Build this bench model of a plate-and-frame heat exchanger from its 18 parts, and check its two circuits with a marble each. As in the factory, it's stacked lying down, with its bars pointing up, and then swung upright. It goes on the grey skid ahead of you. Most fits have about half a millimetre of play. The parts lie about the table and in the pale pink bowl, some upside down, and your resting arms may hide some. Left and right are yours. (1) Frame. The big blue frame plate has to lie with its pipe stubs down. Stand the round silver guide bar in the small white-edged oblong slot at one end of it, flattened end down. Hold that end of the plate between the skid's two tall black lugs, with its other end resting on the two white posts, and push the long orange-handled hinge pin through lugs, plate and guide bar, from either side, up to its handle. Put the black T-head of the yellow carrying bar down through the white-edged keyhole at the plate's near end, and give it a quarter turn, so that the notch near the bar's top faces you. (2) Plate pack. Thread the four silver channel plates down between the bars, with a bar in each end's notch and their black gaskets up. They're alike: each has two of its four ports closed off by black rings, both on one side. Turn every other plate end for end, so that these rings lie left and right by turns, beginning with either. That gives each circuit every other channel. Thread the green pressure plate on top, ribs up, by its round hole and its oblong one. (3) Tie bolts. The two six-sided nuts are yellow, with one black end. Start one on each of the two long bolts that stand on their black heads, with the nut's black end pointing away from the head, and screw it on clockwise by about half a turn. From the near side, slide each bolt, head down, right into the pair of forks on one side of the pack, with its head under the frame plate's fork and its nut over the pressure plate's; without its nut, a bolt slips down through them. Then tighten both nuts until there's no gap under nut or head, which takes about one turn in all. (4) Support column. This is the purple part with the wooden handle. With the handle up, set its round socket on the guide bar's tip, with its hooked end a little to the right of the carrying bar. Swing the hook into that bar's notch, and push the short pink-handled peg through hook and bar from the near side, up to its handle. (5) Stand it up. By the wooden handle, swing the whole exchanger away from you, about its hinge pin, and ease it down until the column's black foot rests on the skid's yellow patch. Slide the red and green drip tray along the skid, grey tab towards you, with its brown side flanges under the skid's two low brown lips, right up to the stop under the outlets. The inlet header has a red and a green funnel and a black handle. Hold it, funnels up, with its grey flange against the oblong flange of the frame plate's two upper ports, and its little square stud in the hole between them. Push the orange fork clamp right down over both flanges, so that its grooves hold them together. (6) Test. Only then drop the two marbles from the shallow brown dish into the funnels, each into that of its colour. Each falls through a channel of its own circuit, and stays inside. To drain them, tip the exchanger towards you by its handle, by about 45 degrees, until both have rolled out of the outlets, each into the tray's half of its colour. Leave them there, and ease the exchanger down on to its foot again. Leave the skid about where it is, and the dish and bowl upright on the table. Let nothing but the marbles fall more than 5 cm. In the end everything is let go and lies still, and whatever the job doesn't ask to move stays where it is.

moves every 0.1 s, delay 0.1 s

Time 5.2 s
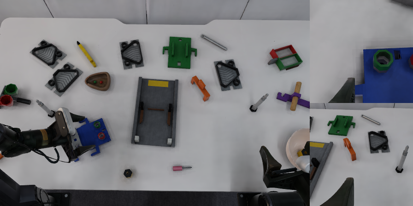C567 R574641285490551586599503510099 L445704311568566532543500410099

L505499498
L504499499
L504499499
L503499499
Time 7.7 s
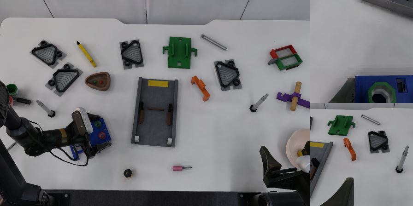C567 R574641285490551586599503510099 L456710314570563533543499410099

L497506502
L497506501
L497505501
L497505500
L497505500
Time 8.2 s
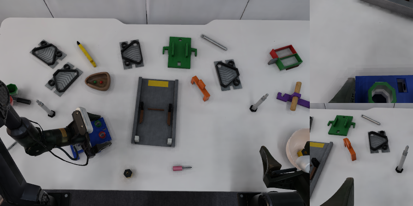C567 R574641285490551586599503510099 L457710314571563533543500410099

L497505500
L497504500
L498503499
L498503499
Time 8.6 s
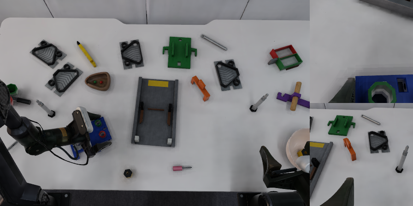C567 R574641285490551586599503510099 L457710315571562533543500410099

L498503499
L498503499
L498503499
L498503499
L498503499
L498503499
L498503499
L498503499498499501460
L498503499498499501460
L499503496498500500460
L498503496498500501460
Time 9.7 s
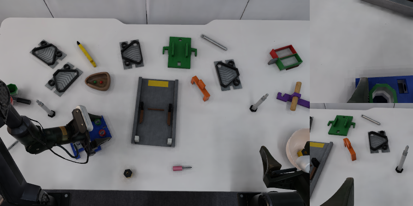C567 R574641285490551586599503510099 L456710316570562534543501410076

L498503496498500501460
L499503496498500501460
L498503496
L498503496
L498503496
L498503496
L498503496
L498503496
L498503496
L498503496
L498503496
L498503496
L498503496
L498503496
L498503496
L498503496498500501524
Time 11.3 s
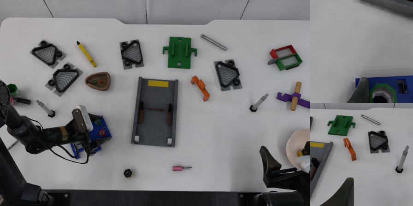C567 R574641285490551586599503510099 L456710316570562534543501410076

L498503496498499501524
L498503496498499501520
L498503498
L498503498
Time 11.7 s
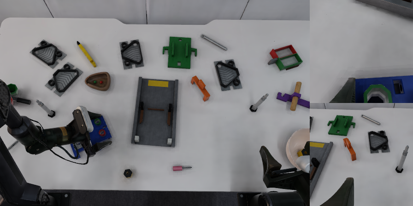C567 R574641285490551586599503510099 L457710315571562533542500409098

L497503498
L497503499
L497503499
L497503499
L497503499
L497503499
L497503499
L497503499
L497503499
L497503499
L497503499
L497503499
L497503499
L497503499
L498503499
L492496496
L486488493499499500500
L480483490
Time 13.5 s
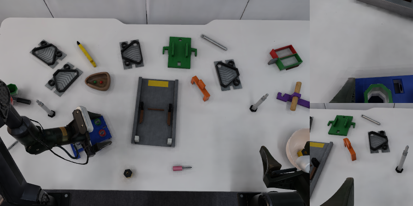C567 R574641285490551586599503510099 L455710315570563533543500410099

L479479488
L486479491
L493480495504502497500
L497482497504502497500
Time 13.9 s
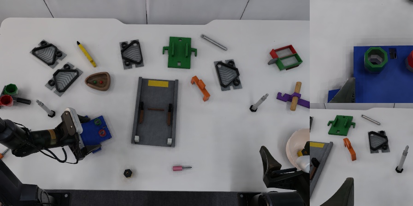C567 R574641285490551586599503510099 L447708311567567531545496411099

L498483497504502497500
L499483498504502497500
L500484498504502497500
L502485499505502497500
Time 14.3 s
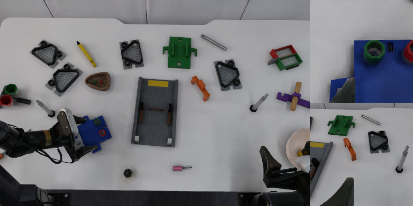C567 R574641285490551586599503510099 L445706310567567530545496411099

L504487500505502497500
L505487501505502497500
L506487501505502497500
L506487501505502497500
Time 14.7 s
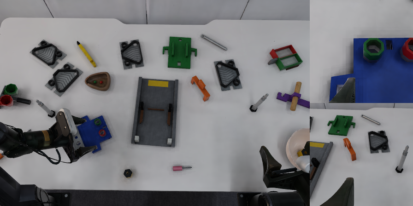C567 R574641285490551586599503510099 L445706310567568530545496411099

L506488501505502496500
L506489502505501496500
L504492502504501497500
L502495501
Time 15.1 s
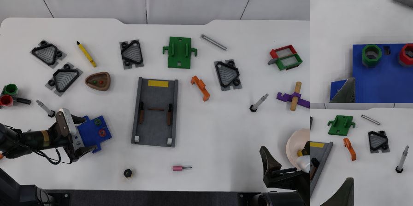C567 R574641285490551586599503510099 L446704310569565532544497410099

L501498501
hold
hold
hold
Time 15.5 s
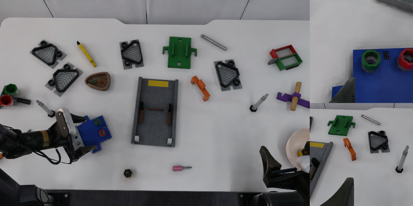C567 R574641285490551586599503510099 L446703310570564532544498410099

hold
L506505506
L512510512500499500500
L515514516
L514514518500497500500
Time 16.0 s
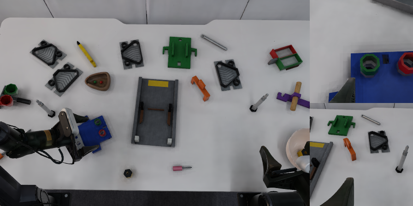C567 R574641285490551586599503510099 L449705311570564532543497410099

L510511516
L509510512
L508510510
L507509508
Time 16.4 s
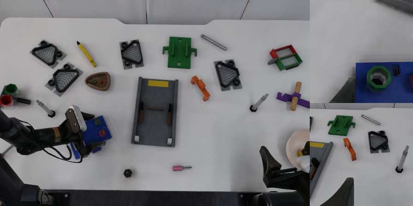C567 R574641285490551586599503510099 L453708314569564533545497411099

L505507507
L504506506
L505507507
L506508507
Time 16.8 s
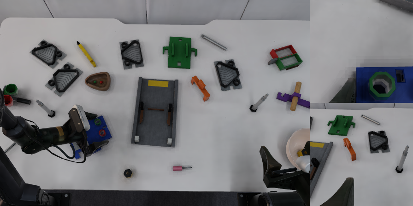C567 R574641285490551586599503510099 L454710315569564533545498411099

L507508507
L505506506
L502504505
L501503504
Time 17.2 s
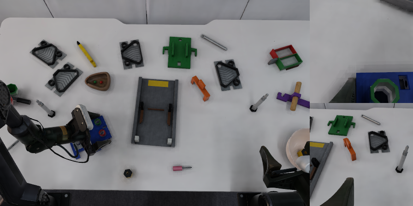C567 R574641285490551586599503510099 L456711316569564533545498411099

L501503503
L500503504
L500503503
L500502503
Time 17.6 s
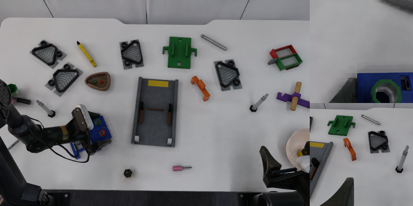C567 R574641285490551586599503510099 L456712317569564534546498411099

hold
hold
hold
L500500500500500500460
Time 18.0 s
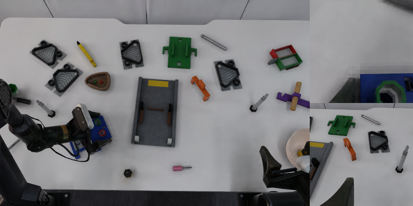C567 R574641285490551586599503510099 L456712317569564534545498411099

L500500500500500500460
L500500499500500500460
L500500499500500500460
L500500499500500500460
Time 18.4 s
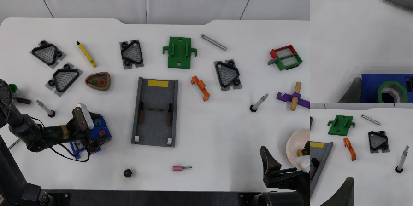C567 R574641285490551586599503510099 L456712317569564534546498411088

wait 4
R489495506501495506500 L500488500
R477490512503490512500 L499477500499500500490
R467485516504487517500 L500466500
R463483517504486520500 L502461496
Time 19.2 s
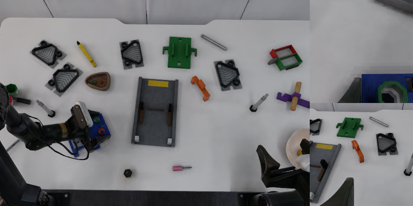C567 R568639287478548585598511519099 L455707319568564535546499411088

R463482515502486520500 L508459497495495497490
R465483512501487520500 L514459499493490495490
R474487509500491516500 L513468500493490495490
R473487507499491517500 L516472501492488492490
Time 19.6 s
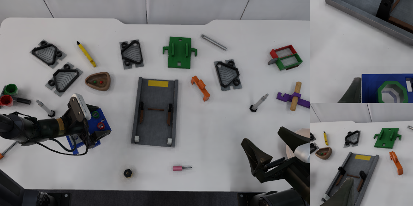C567 R557634291456540581589530534099 L459694319568563537552493415088

R470485507499490518500 L519473503491486490490
R466483506497489521500 L524473502490484487490
R465482505496489522500 L525472504489482485490
R465482503494489523500 L524473503489482484490
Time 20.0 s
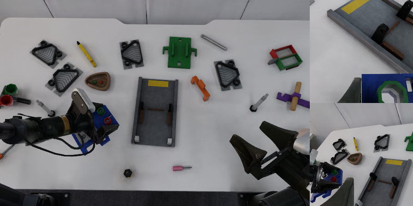C567 R547629291439531573577548543099 L466687320570559540562478425088

R466483502493490523500 L523474503489483484490
R468484501492491522500 L522475501488484483490
R469485500491491521500 L521476500488484483490
R470486499490492521500 L520476499488485483490
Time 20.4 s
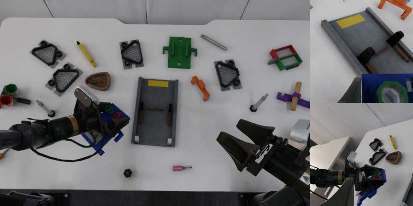C567 R536624291424521562556569545099 L474680320572553545568459440088

R470487498489492520500 L519476499488486482490
R472489498487494519500 L518477498487486482490
R473491498486495519500 L518477496487487481490
R474495498483496518500 L517477495487488481490
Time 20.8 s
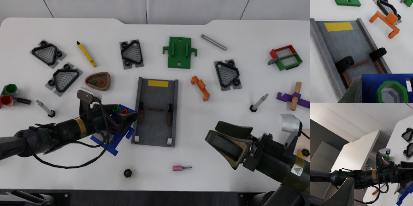C567 R527619289414511550534585540099 L481675318574547549567439457088

R474498498481497517500 L516477495487488481490
R475500498480498515500 L516476494487489481490
R476502498480499514500 L516476493486489480490
R476507497479500513500 L514477493486489480490
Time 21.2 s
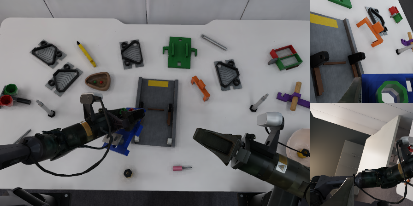C567 R518619286410505543516596522099 L486670316575541552559423475088

R476511496478501511500 L513478492485490481490
R477517495477502509500 L512477492485490481490
R478521493476503508500 L511478491485491480490
R480529491476505505500 L510479490485491480490
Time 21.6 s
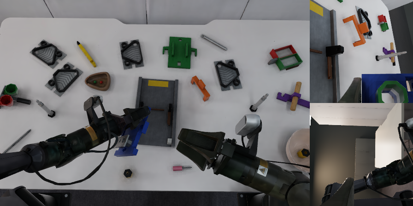C567 R510623284409506541504600496099 L491665313577536553545411495088

R481534489476507503500 L509479490485492480490
R488525494484506501500 L506480494490494485490
R492527494487507500500 L505480494491495486490
R494528493489508499500 L505481494492495486490
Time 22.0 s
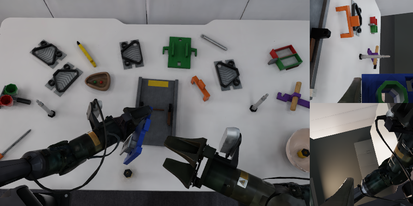C567 R505632280411513544501597475099 L493662310577532555531406511088

R494531491489508499500 L505483493491496487490
R498521496493507499500 L503486496493497490490
R494514502496505499500 L503485495493497489490
R490510507499504499500 L504485494493497489490
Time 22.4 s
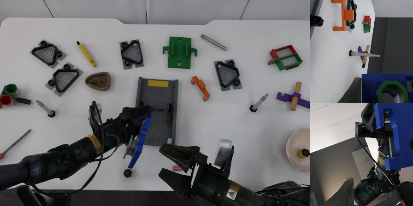C567 R504640277414519548501594465099 L495660308578530555522405521088

R488509507 L504484494493497488490
R487505506 L503484495494497489490
R490502504 L502486496496498491490
R492499501 L502485496495498491490
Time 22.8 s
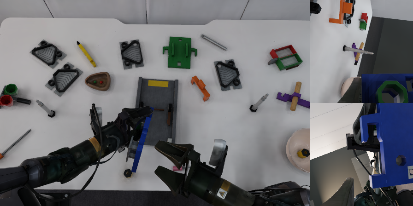C567 R501643280416520551500593464099 L496659306579528555514405529088

R494498499 L502484495495498490490
R495498498 L503483494494498489490
R496498499 L502484494493498489490
R496499499 L502485495494498490490
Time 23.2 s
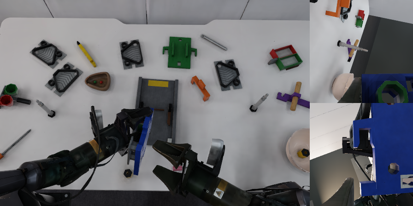C567 R500643280416520550501593464099 L497657304579526555507406535088

R497499499 L501487497496499492490
R498499499 L500490499498499494490
L500490499500499496490
L501490500501500496490
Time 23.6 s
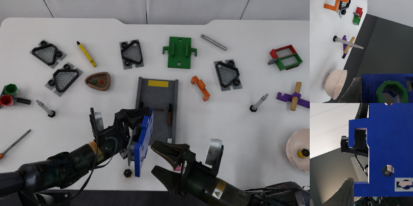C567 R500643280416520550501594465099 L497656303580525555502408539088

L501490500501500496490
L501491500501500497490
L500492500
L500494501
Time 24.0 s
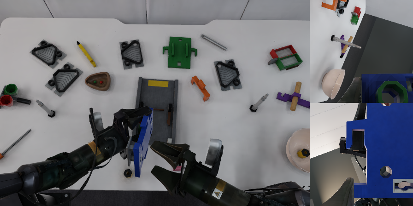C567 R500643280416520550501594465099 L497654303580523556501408538088

L501497500
hold
hold
hold
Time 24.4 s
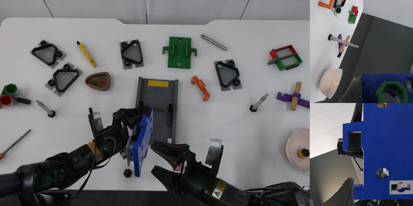C567 R500643280416520550501594465099 L497654303580523556500407538088

hold
R492503504
R486506508500501501500
R486504507
R486503506
R488501506
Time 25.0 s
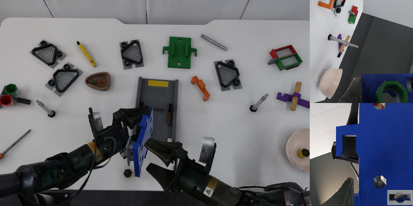C567 R495645282416520551502594466099 L497654303580523556500407538088

R489501506
R493501504
R494500503
R493500504
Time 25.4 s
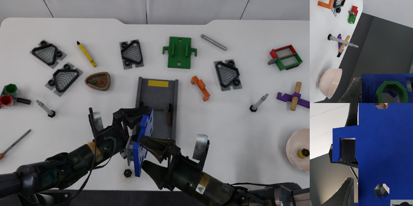C567 R493646283416520551501594466099 L497654303580522556500407538088

R492500504
R492501504
R494500503
R496500502
